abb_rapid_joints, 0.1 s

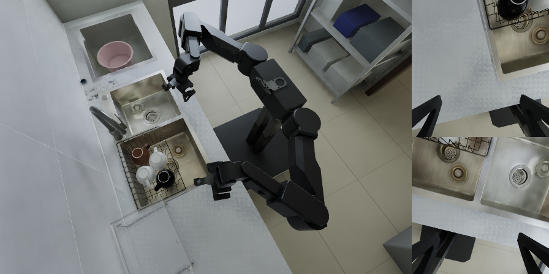R joints -103 55 86 -124 -93 -56 89, 498 -227 369, 26 6 -96, 25 -97 0, 99. L joints 101 -54 -85 113 92 44 -88, 547 245 366, 25 -7 -97, -26 -97 0, 99. Torso joints 120. Base. Camera 642 362 1221, -17 -35 -92, -90 44 0
T_ROB_R: MoveAbsJ [-103.2,54.5,85.6,-124.2,-92.6,-55.7,89.3], vmax, fine, tool0;
T_ROB_R: g_MoveTo 98.9;
T_ROB_L: MoveAbsJ [100.8,-53.9,-85.5,112.5,91.8,44.2,-88.3], vmax, fine, tool0;
T_ROB_L: g_MoveTo 99.3;
Set_torso [120.0];
Set_base [0.0,0.0,0.0];

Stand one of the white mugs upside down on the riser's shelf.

T_ROB_L: g_MoveTo 99.0;
Set_base [9.8,0.3,0.0];
